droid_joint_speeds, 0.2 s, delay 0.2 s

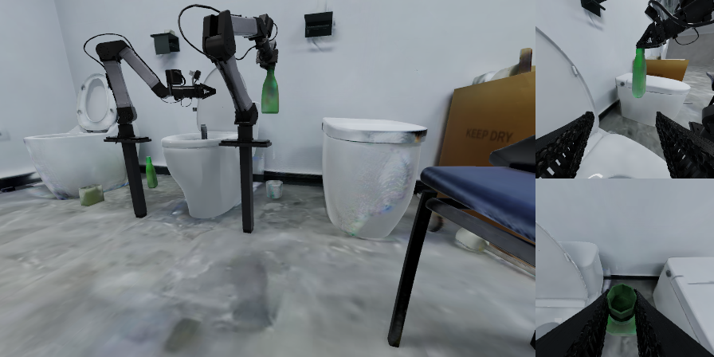R joints -14 55 69 -40 -13 -6, 306 -342 760, 90 2 -43, 2 -100 0, 31. L joints -58 82 31 54 2 1, 218 -58 649, 49 -87 4, -87 -49 -1, 81. Camera -867 -641 527, 93 25 -28, 26 -97 0

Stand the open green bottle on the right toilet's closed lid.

[-0.31, 0.07, 0.01, 0.06, -0.04, -0.02, 1.00, 0.01, -0.01, 0.00, -0.02, 0.00, -0.01, 0.13]
